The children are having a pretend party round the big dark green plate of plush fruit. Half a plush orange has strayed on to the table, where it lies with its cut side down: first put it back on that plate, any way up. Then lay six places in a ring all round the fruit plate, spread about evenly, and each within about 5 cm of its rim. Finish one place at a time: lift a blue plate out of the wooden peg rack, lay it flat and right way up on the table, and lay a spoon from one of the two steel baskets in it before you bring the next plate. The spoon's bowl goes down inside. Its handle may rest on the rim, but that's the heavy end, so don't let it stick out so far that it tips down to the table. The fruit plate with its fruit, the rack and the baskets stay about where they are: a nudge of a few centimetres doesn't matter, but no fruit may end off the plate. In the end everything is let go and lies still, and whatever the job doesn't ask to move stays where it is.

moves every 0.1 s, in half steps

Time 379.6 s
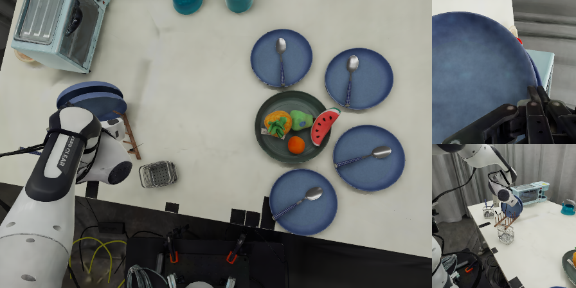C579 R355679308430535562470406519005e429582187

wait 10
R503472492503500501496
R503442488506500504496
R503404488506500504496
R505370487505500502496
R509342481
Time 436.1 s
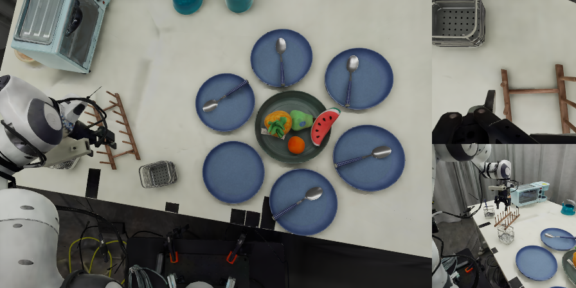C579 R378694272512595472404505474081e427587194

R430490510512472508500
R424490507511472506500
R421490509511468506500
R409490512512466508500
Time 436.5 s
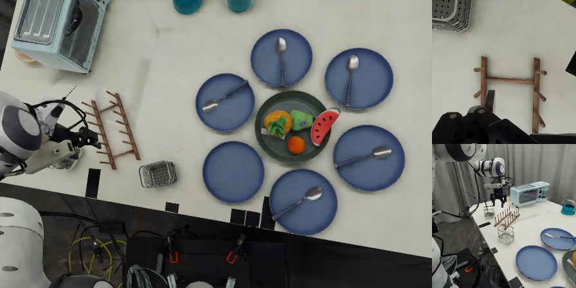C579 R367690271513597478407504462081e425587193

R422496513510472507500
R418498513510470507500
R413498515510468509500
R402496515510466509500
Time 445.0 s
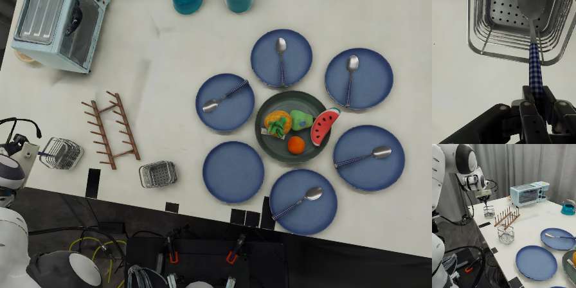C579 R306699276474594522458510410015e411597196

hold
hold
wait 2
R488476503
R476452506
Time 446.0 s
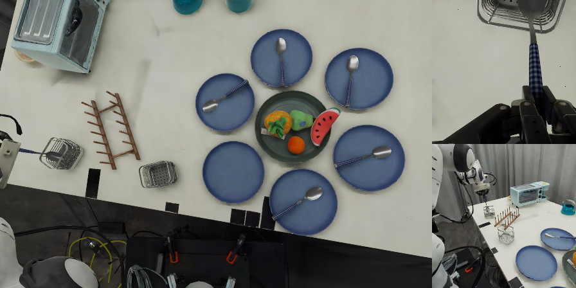C579 R302684277474594524457511410015e412594193

R478378505
R484376503495500498490
R516406497489500490490
R545434493484500483490
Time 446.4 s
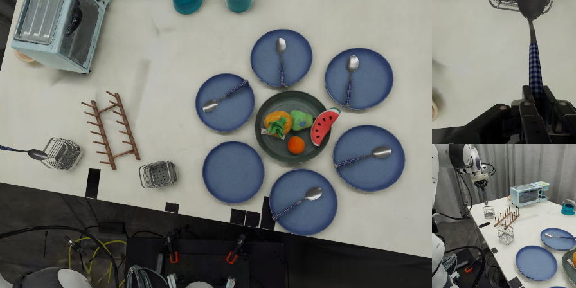C579 R303666277478595523455511411015e413591190

R563460489480498480490
R575484491479498479490
R581498490479498479490
R585504490480498480490
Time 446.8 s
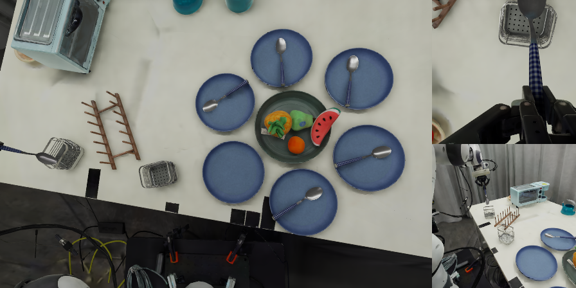C579 R316663275490598516454509412015e415589189

R561504490485496485490
R565506488485496487490
R572510485485496487490
R586512481483498486490
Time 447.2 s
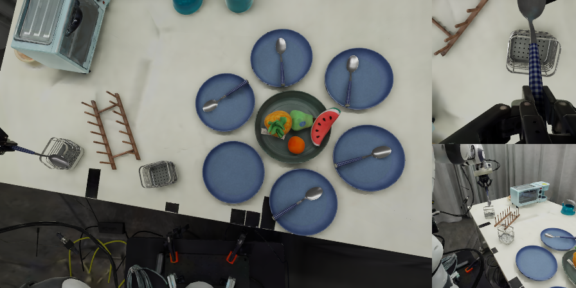C579 R326664275498599510453508412015e417587189

R570510484486496489490
R574510484486496489490
R578514483486496489490
R588518481486496489490
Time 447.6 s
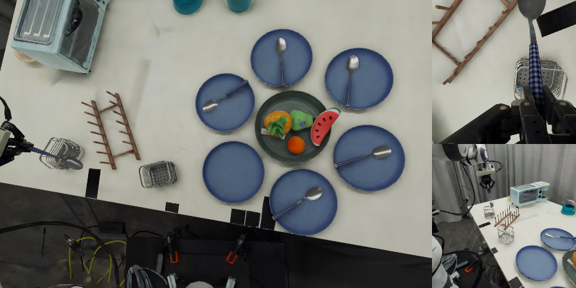C579 R338667274505600505453507412015e421585187

R570514484488496492490
R571514483488496492490
R577514481488496492490
R585518479487496490490
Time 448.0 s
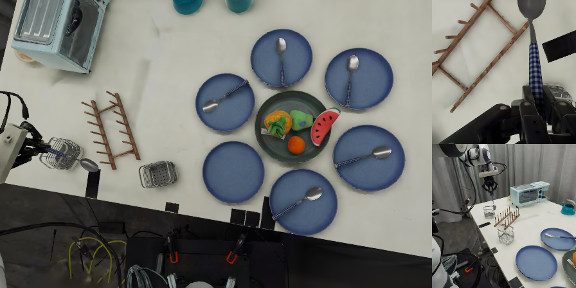C579 R350669273511599501452506412015e424583186

R569512482488496492490
R569514482488496492490
R572514481488496492490
R581518481488496492490
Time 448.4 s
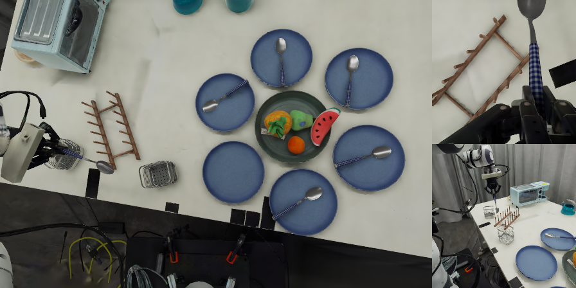C579 R362672271517598497452506413015e426581184

R565512484489496494490
R568512485489496494490
R572514485489496494490
R580518484489496494490
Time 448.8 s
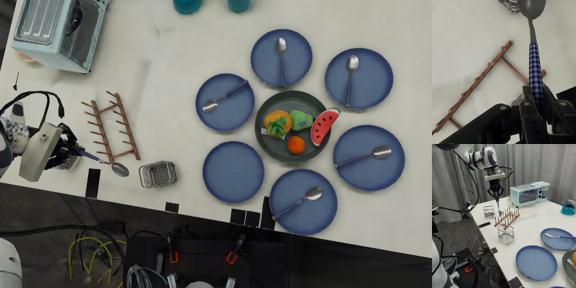C579 R373675270522597493451505413015e429579182

R564514487489496496490
R567514488489496496490
R571516488491496495490
R582518487490496493490
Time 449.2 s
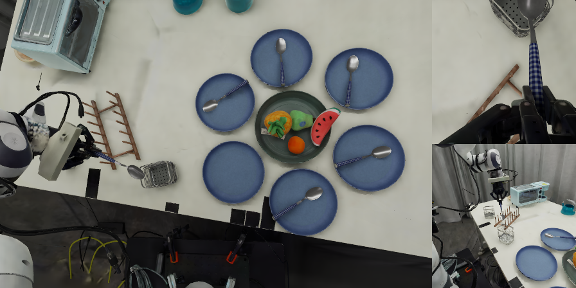C579 R385679269525596489450503414015e431578181

R564514491491494495490
R567514492493494494490
R571516492493494494490
R581520495492494493490
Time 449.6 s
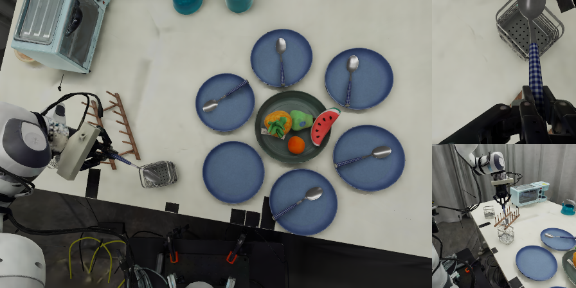C579 R396682267529594485449503414015e434577180

R565516497494494496490
R565518499494494496490
R568520500494494496490
R577524501496494495490
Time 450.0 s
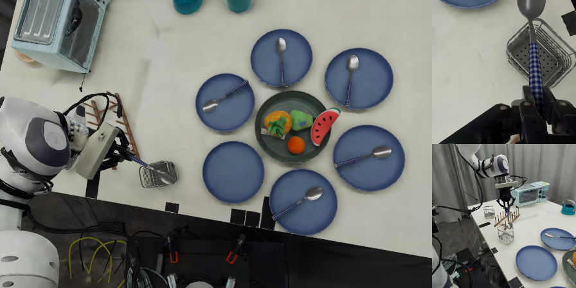C579 R408685266533593482448502415015e435576179

R560518502497494499490
R563520503497492499490
R566520501497492499490
R575524501497492497490
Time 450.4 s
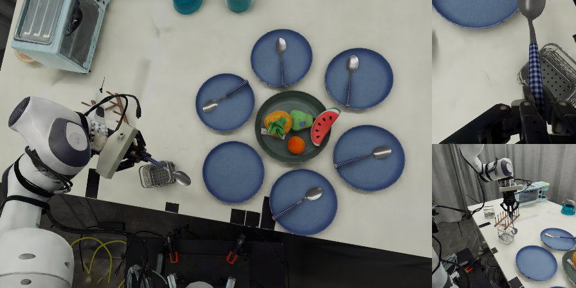C579 R419689265536591480448502415015e437576179

R559520504497494499490
R562522505496494500490
R566522506495494498490
R575526506495494498490
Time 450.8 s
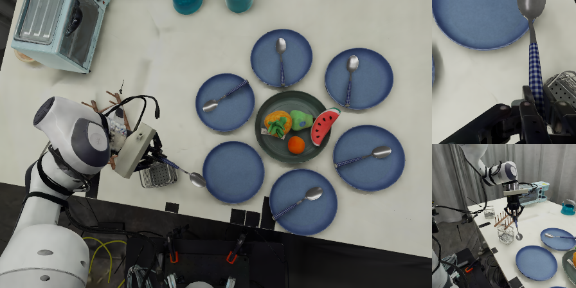C579 R431692264539589477447501415015e439576179

R558522507497492499490
R561524508497492499490
R564526506497494497490
R575530506495494498490
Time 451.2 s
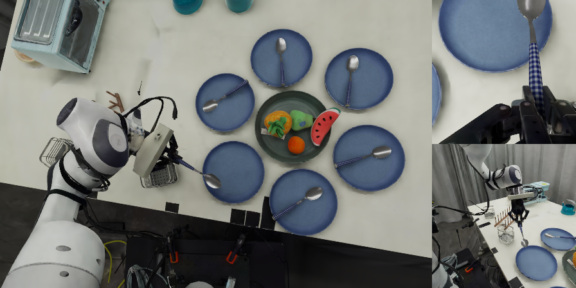C579 R442696263542588476447502415015e441576179

R559524509496494500490
R560530511496494500490
R563534513495494498490
R572542514494494496490
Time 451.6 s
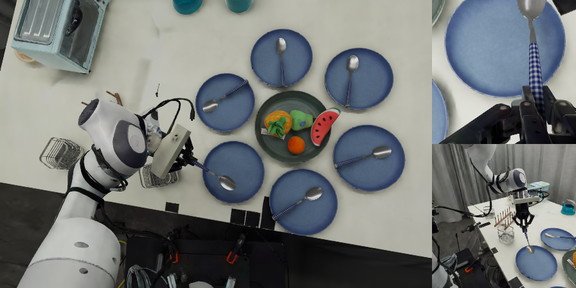C579 R453699262544586474447502416015e443576180

R555538515496494500490
R547554516496494500490
R540566517496494500490
R533566516496494500490
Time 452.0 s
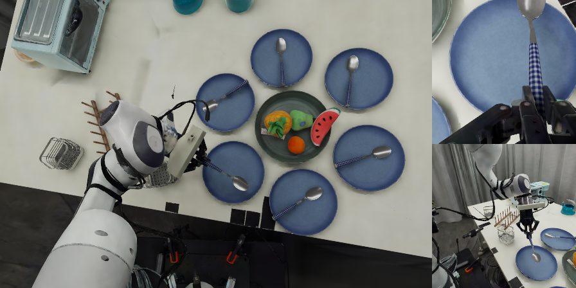C579 R461705261546585472447501415015e445578183

R521572517496494502490
R511568519
R503564521
R500554520
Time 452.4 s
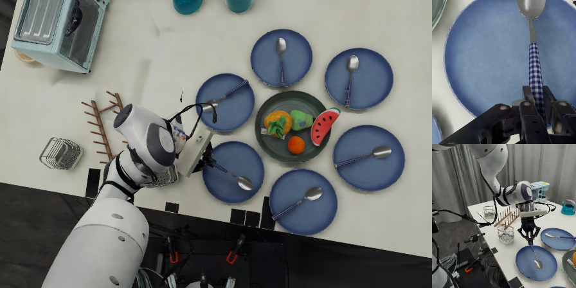C579 R464714261546584472448500415015e446581188

R498546521
R498538521
R498534521
R498532521
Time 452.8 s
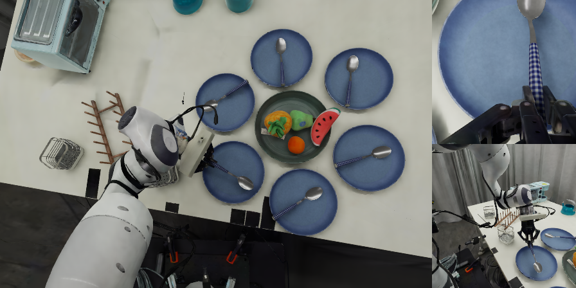C579 R464718261546584472448499414015e446582191

R498532521
R498532521
R498530521
R498524521
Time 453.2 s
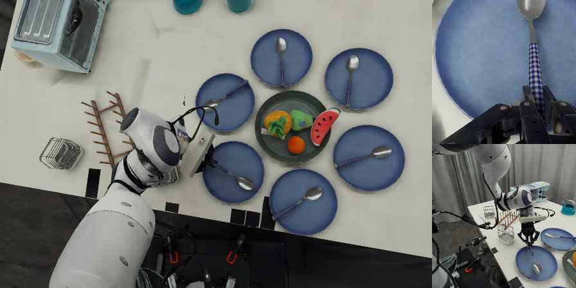C579 R464721260546584472448499414015e446583192

R499518522
R499514522
R499512522
R498510521
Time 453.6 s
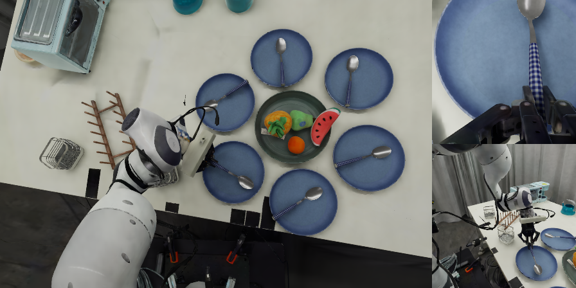C579 R464722261545585472448500414015e446584193

R497508519
R497506512
R497502508
hold
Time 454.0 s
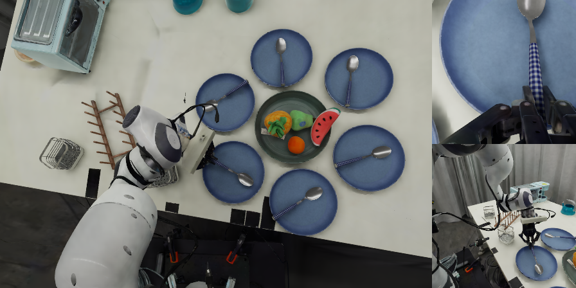C579 R464723264545585473449500414015e446585195

hold
R501496497
R502496495
R502496495
R502496495
R500496496
R500496496
R500496496
R500496496
R500496496499500498518
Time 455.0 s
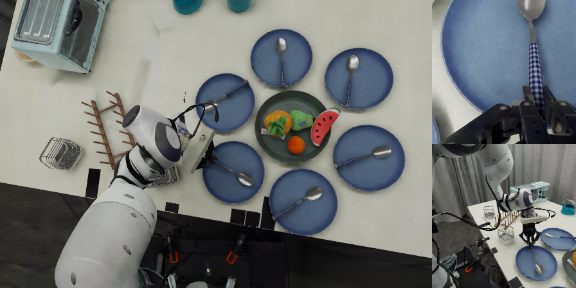C579 R464723264546585473449500414015e446585195

R500496496500500500518
R499498498500500500518
R499498498500500500508
hold
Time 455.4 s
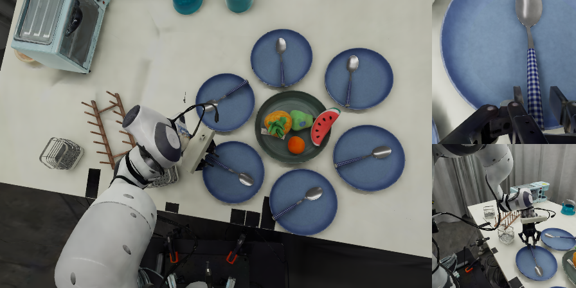C579 R464723263546584472449500414033e445585195

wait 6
R494474501
R487450506
R480412509500500500540
R473384514501500502540
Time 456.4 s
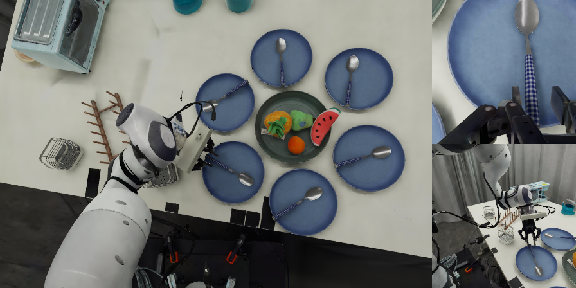C579 R463716264548584473448501414041e445583191

R473364514500500504540
R479356512498498505540
R485360507497498508534
R491368504497498508524
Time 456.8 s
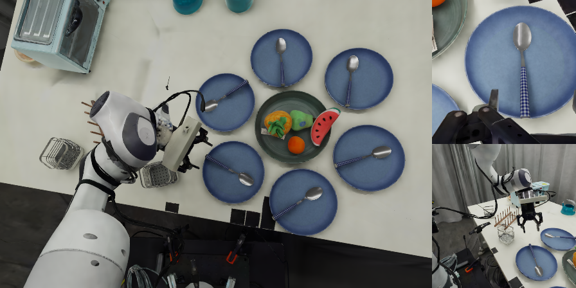C579 R461694265548583473448502414080e444577181

R493394503497498508514
R492418506496498506505
R492456506496498506500
R490484507496498506500
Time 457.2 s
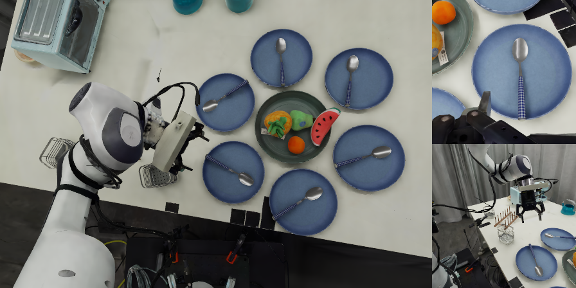C579 R461681264548583474448503414089e444574175

R491500509496498506500
R491506509496498506500
R491506509497498508500
R491506509497498508500
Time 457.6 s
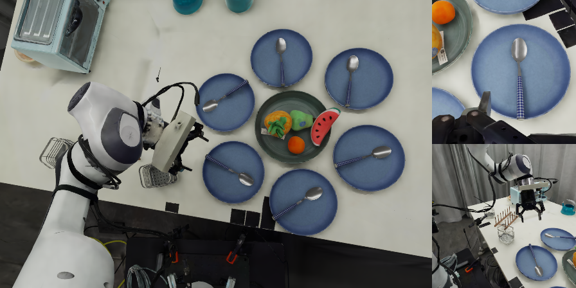C579 R461681264548584473449502414089e444573175

R493506510496500506500
R496504511
R498504510
R501504508
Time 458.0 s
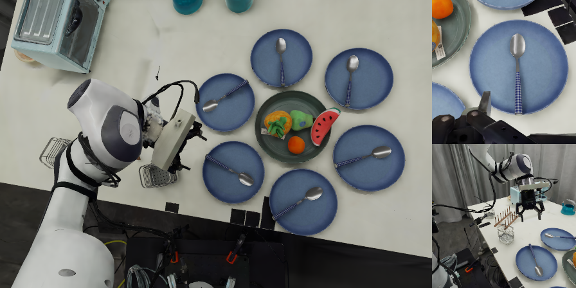C579 R460681265546585473449500414089e444574175

R502504504
hold
hold
hold
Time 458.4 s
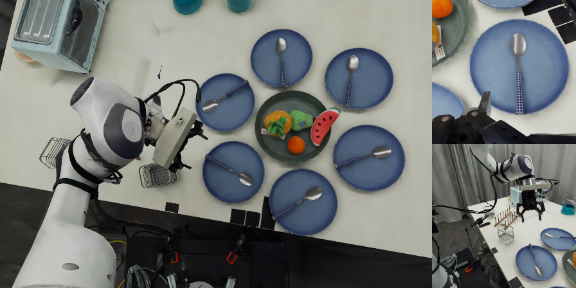C579 R460681266546584472448499414089e444574177

hold
hold
hold
hold
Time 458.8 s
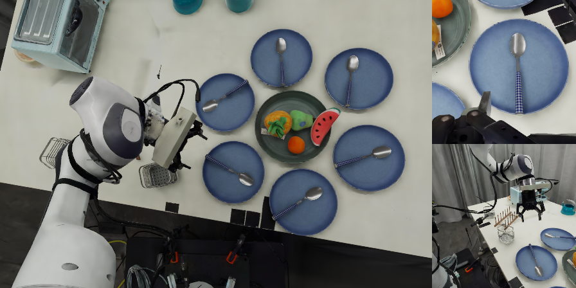C579 R460681266546584472449499414089e444574177

hold
hold
hold
hold
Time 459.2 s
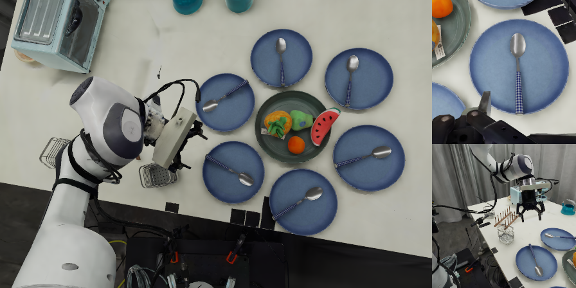C579 R460681266546584472448499414089e444574177

hold
hold
hold
hold
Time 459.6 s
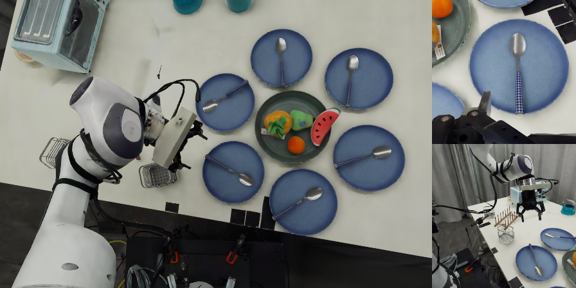C579 R460681266546584472448499414089e444574177

done
